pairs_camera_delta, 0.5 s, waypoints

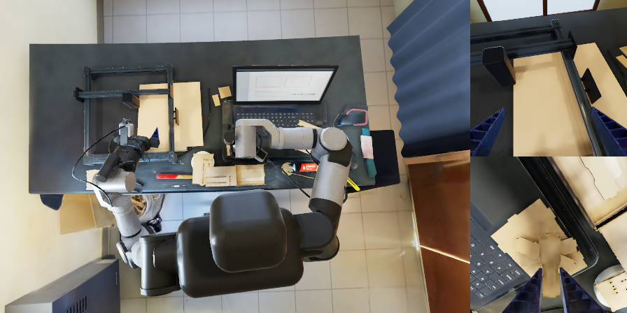R 17 -41 1158, 1 9 100, -54 84 -7, 23. L -359 -115 1081, 12 -74 67, 99 14 -2, 103. Camera 1234, 0 -9 -100

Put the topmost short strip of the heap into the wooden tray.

R: position x=+46 y=+93 z=+0 rotation rx=+0.2 ry=-2.9 rz=-28.4 grip=-23 | L: position x=-64 y=+58 z=+7 rotation rx=-15.0 ry=+8.4 rz=-26.2
